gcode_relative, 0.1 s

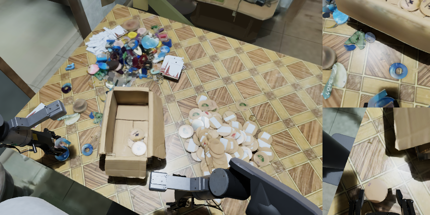R 245 -65 44, -14 44 -89, 96 28 -2, 62. L 236 357 51, 26 -19 -95, -60 -80 -1, 51. Camera 151 -69 762, 45 19 -88, 39 -92 0

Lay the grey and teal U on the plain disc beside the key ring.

T1 G91 G1 X10.1 Y-4.5 Z5.6 A0.3 B0.3 C-5.5 S62.4
T2 G91 G1 X16.3 Y-10.2 Z11.1 A-3.2 B-3.9 C-0.1 S10.5
